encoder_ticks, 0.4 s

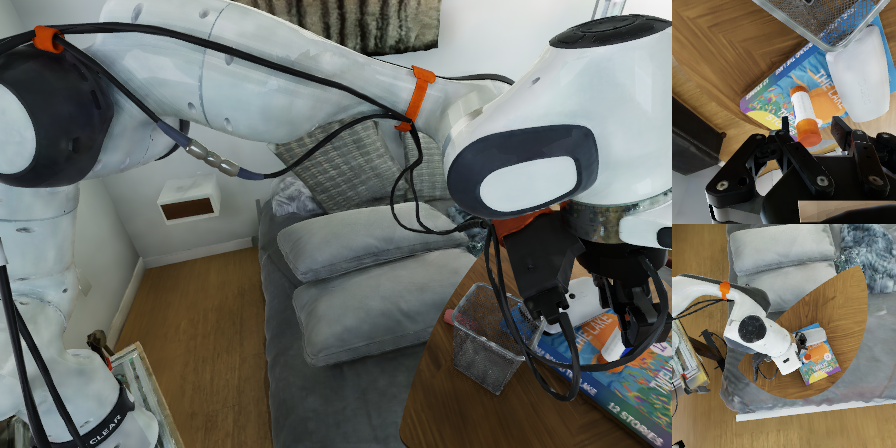R joints -21 26 -28 -86 19 132 0, 573 -530 125, 33 -30 -90, 78 62 8, 48. Camera 137 -507 451, 54 64 -55, 75 -66 -2
1814,2347,1731,1071,2260,3550,2050,48

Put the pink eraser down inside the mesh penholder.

2048,2072,1641,759,1854,3667,2503,47
